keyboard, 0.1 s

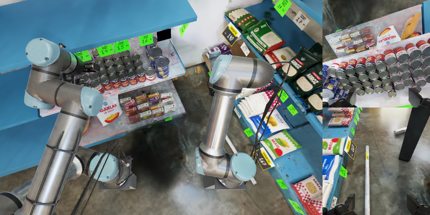R 397 1153 655, 24 78 -58, -94 4 -34, 88. L -335 657 515, -1 88 47, -100 0 -3, 88. Camera 1589, -1 89 45, 100 2 0

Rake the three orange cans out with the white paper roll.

R> d7 f33 w14 k1
